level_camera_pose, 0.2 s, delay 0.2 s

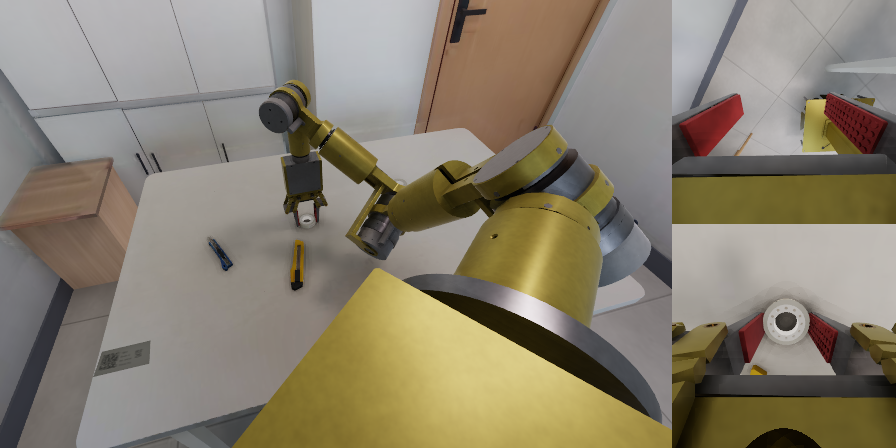R -85 628 637, 0 100 0, 96 0 29, 47. L -585 577 -164, 1 100 2, 60 -2 80, 83. Base. Head -54 46. Camera 644, 0 71 70, 100 0 0
R479657409500600500596500529047 L354644209501600502560498580083 B500500500 E500500

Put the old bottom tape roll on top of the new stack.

R480657409501600500596499529040
